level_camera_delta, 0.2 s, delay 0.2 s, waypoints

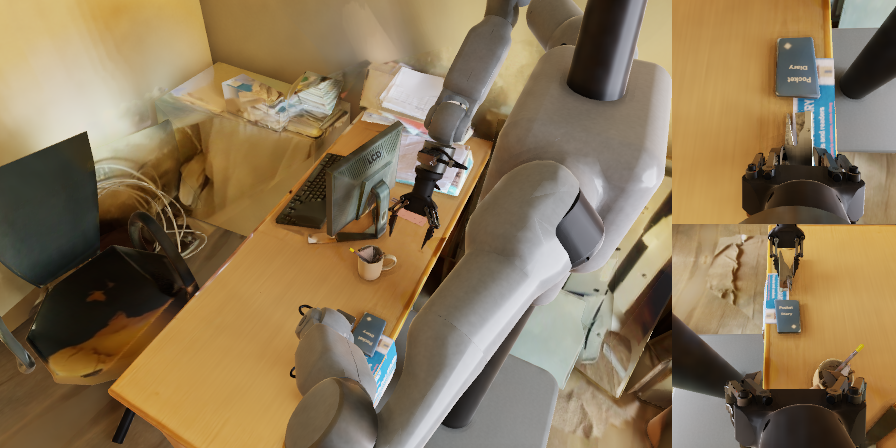R 174 854 753, -25 87 -43, -87 -1 48, 87. L 13 996 466, 13 96 23, 87 0 -48, 44. Camera 1024, 0 72 69, 100 0 0

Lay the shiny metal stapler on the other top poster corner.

R500500500499500500501 L503510499500501501516
